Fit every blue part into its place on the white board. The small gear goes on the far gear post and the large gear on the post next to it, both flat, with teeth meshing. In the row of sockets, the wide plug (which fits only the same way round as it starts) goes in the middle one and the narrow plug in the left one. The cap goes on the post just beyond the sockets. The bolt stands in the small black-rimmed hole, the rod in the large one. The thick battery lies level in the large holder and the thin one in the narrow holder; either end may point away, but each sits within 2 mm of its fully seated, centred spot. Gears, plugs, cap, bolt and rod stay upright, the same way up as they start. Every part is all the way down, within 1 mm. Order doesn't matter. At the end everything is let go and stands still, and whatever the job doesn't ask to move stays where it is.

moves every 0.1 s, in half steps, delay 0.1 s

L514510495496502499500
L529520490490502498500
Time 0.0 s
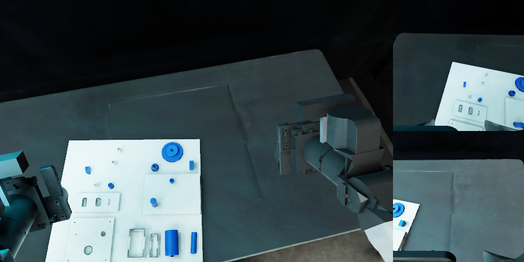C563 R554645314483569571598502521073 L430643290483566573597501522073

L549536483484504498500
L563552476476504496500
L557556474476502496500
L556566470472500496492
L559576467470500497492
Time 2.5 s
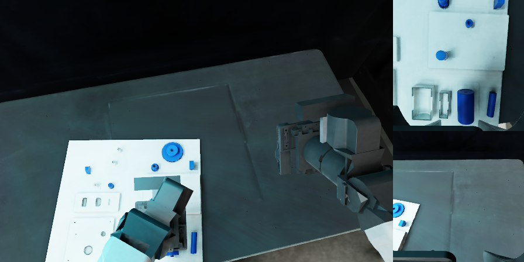C563 R554645314483569571598502521073 L485681273498597526600501504054

L519534480490500500500
L515534479488500499500
L509532478487500501500
L505530479487500501500
L503528480489500502500
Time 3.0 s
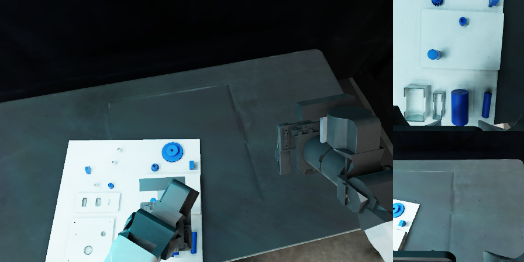C563 R554645314483569571598502521073 L488683273498597525600500504054

L503526480489502502500
L503526480489502502500
L501526480489502502500
L500524482489500502500
L499516485494500501500
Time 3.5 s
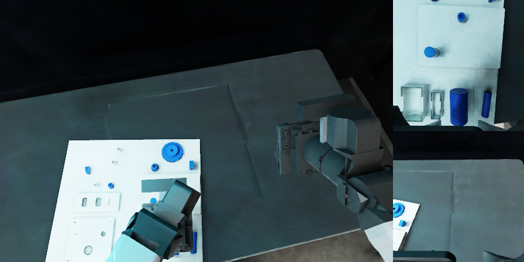C563 R554645314483569571598502521073 L488684272498597523600501504054

L500508492
L499504496
hold
hold
hold
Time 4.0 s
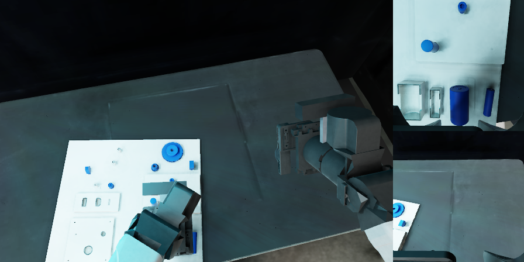C563 R554645314483569571598502521073 L488686270498598521600501504054

hold
L499510506498498501500
L499520512
L500518510
L498520510
L496520507
L497524505498498501500
L494524501495498503500
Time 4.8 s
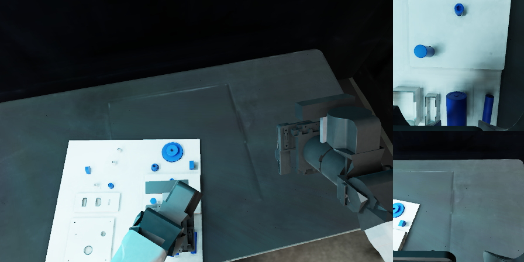C563 R554645314483569571598502521073 L489690272498598521600501504054

L493522503
L493520503
L493522503
L493520503
L493514503
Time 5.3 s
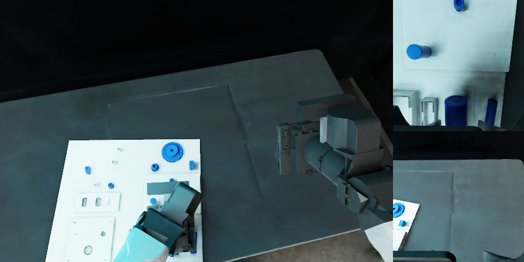C563 R554645314483569571598502521073 L489693272498598520600501504054

L491508502
L493506503
L493506503
L493506503
L493504503
L493502503
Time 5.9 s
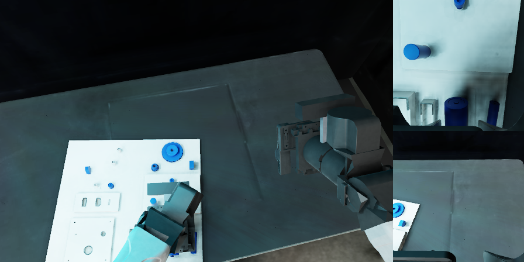C563 R554645314483569571598502521073 L489695272497598519600502504054

L496502501
hold
hold
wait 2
L500500500500500500460
L500500500500500500460
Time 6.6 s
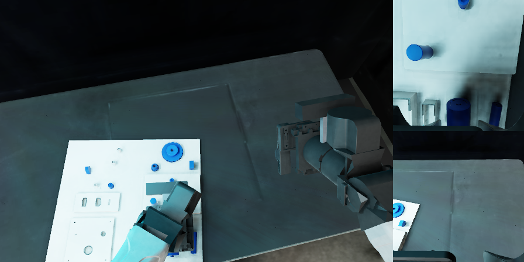C563 R554645314483569571598502521073 L488695272497598519600502505047

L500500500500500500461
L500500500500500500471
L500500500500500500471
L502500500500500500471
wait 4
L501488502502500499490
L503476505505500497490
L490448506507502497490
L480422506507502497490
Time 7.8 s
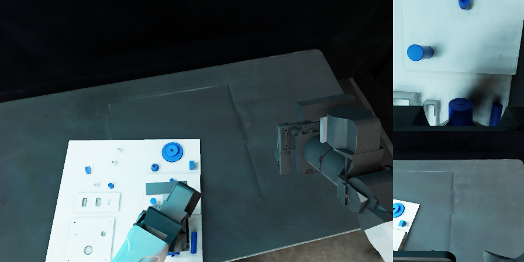C563 R554645314483569571598502521073 L488695272497598519600502505030

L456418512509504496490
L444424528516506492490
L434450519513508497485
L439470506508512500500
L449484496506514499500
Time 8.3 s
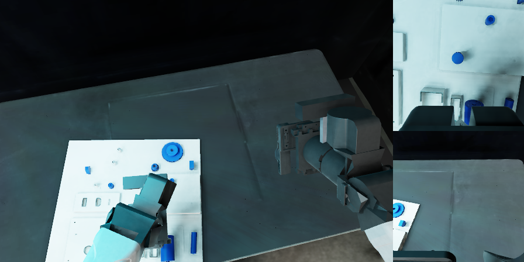C563 R554645314483569571598502521073 L478686274497598521600501507000

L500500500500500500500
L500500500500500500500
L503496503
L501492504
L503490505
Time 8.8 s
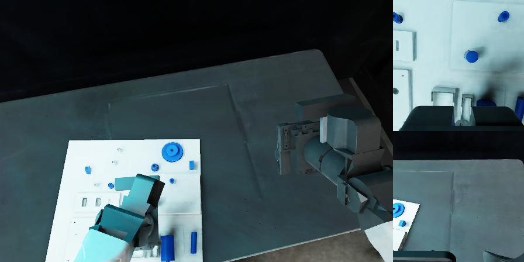C563 R554645314483569571598502521073 L474687273497598519600502506000

L505474505507502497514
L507460506509500496505
L526462494509500498539
L542462487509500498531
L550464487509498496529
L546468488509496498508
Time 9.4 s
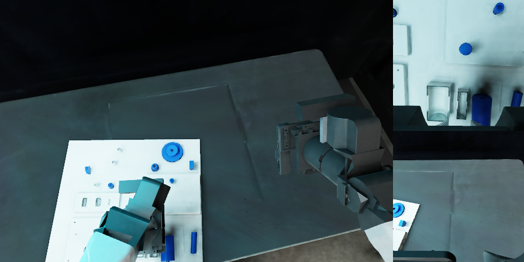C563 R554645314483569571598502521073 L477686270497599517600502505037

L529468499509496498500
L524474502511496498509
L519478505511496498509
L521480505511498498506
L519484505511498498500
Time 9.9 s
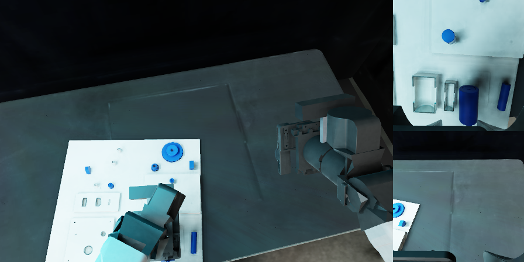C563 R554645314483569571598502521073 L482686267498599516600501506051

L518486502510498500500
L516490500510498500500
L515492499508498502500
L508492500508498502500
L504492499506498501500
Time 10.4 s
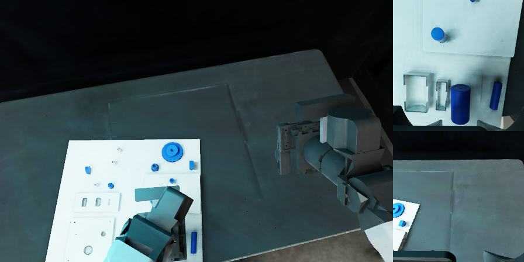C563 R554645314483569571598502521073 L485687266499598518600500506051

L500492500506500501500
L500492500506500501500
L500490500506500501500
L500490500506500501500
L500490502
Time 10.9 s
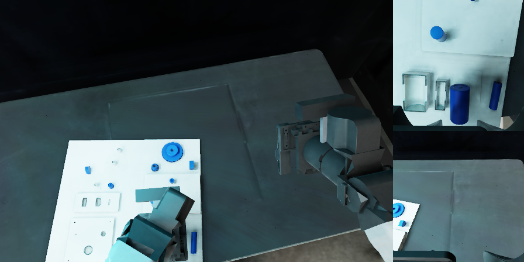C563 R554645314483569571598502521073 L486687266498598518600501507051

L500490502
L500492502
L500494500
hold
hold
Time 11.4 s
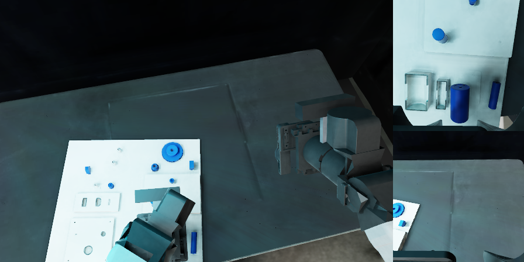C563 R554645314483569571598502521073 L486685266498598520600501507051

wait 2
L500510508
L503520515500504502500
L501518513
L496528507495502505500
L494534507493504504500
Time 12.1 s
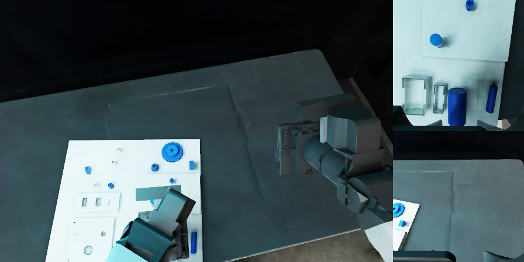C563 R554645314483569571598502521073 L486686268499597522600499507051

L494536507493504504500
L491534502493504504500
L494532501493504504500
L494532501493504504500
L492536500493504504500
